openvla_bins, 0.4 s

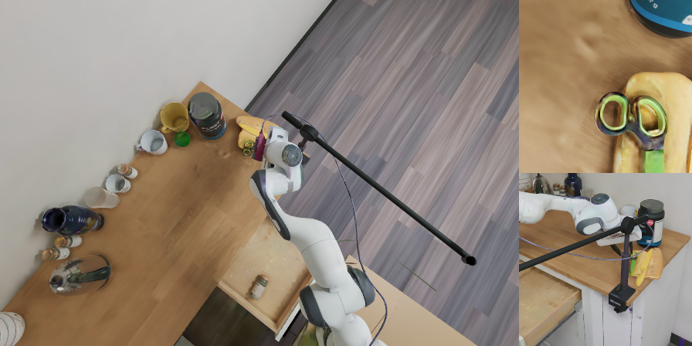R 14 -101 1172, -27 -13 95, 19 -98 -9, 47. Camera 1230, 0 -21 -98

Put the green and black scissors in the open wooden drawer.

110 110 162 117 112 147 118
